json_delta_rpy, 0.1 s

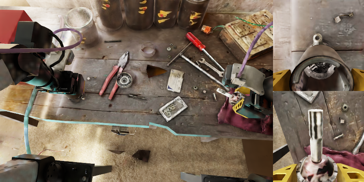R 228 -230 123, 7 33 -94, 97 -26 -2, 40. L 260 262 76, 25 0 -97, 0 -100 0, 63. Camera 54 3 547, 39 8 -92, 9 -100 -5

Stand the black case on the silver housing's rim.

{"right": {"position": {"x": 1.7, "y": 17.8, "z": 1.0}, "rotation": {"roll": 2.9, "pitch": -2.4, "yaw": -0.9}, "grip": 0.00}, "left": {"position": {"x": -0.4, "y": -0.1, "z": 4.1}, "grip": 0.83}}
